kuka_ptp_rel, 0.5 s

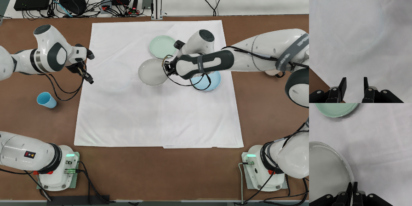R joints 32 22 12 -121 25 159 36, 453 -57 112, 7 37 -93, -24 -90 -37, 7. L joints -14 -6 -2 -148 -18 139 37, 400 383 142, -9 -19 -98, -63 -75 20, 35. Camera -93 11 1018, 38 2 -93, 0 -100 -2

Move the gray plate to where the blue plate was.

R: PTP_REL {A1 16.28, A2 13.93, A3 -8.21, A4 22.24, A5 -8.07, A6 -5.21, A7 21.89}
R: GRIP(0.0)
L: PTP_REL {A1 8.29, A2 -5.00, A3 9.52, A4 -1.75, A5 12.29, A6 -5.53, A7 22.98}
L: GRIP(35.6)
